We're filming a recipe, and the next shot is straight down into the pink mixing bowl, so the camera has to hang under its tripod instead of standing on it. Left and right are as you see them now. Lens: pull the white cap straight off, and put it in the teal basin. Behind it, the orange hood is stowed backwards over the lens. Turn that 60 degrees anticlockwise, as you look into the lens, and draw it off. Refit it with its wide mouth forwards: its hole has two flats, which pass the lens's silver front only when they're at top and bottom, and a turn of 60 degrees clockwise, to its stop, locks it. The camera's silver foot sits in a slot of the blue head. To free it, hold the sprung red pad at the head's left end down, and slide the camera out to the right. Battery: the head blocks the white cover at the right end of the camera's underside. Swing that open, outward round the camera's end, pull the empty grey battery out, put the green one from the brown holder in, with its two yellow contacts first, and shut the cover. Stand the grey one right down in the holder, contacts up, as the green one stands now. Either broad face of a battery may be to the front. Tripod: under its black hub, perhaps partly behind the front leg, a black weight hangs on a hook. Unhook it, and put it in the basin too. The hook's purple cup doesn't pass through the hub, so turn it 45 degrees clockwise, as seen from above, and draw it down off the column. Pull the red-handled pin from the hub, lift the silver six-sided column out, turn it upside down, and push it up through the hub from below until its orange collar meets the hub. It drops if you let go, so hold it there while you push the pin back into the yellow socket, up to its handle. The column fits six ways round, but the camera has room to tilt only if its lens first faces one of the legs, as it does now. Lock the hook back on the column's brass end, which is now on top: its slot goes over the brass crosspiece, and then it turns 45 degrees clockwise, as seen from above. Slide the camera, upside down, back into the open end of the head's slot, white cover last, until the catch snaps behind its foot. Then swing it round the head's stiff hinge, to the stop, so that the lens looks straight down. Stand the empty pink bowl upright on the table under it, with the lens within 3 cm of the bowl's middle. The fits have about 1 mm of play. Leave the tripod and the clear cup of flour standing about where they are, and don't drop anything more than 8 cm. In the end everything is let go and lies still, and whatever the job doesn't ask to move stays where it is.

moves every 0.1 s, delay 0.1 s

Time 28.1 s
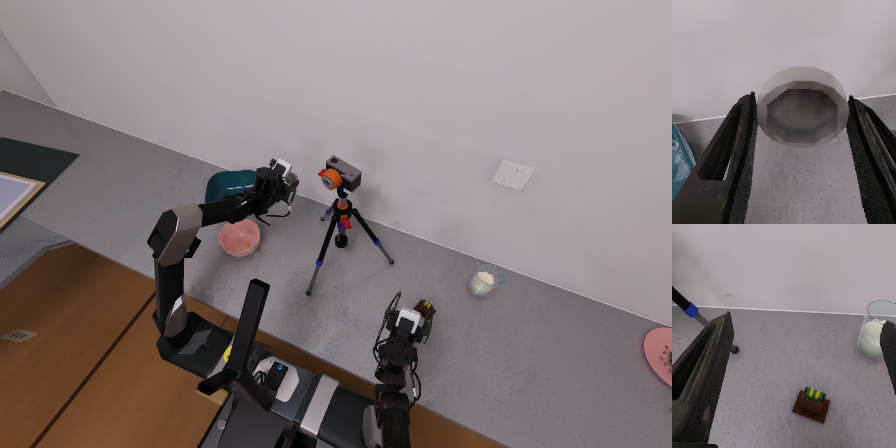C554 R548703342543507590590497457071 L465712450539536585586518453043

R492473529501499499500 L477518523495496503490
R493483522 L484513517496497502490
R491486523500499499500 L485513515496498502490
R490483526 L482514518495497502490
R487477531501500499500 L477518522494496502490
